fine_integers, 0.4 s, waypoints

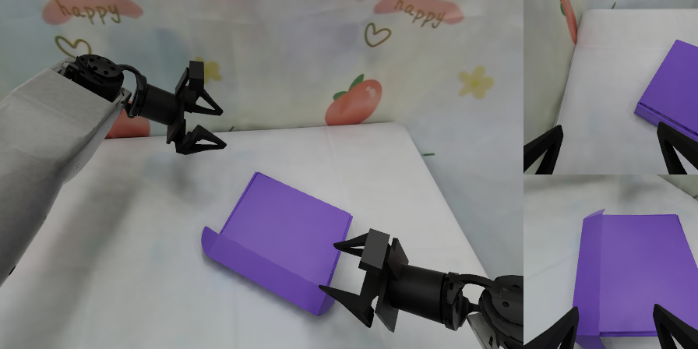R 334 -11 127, 41 65 -64, 85 -53 1, 68. L 614 169 149, 4 -83 -56, -100 -5 0, 89. Camera 261 129 540, 52 -8 -85, -8 -100 5
33386,-1100,12666,-22027,-12327,-10485,6804,61374,16918,14935,16786,-15970,8903,8873

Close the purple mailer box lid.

33095,-920,12828,-22018,-12269,-10374,8979,61377,16905,14927,16795,-15968,8896,9000
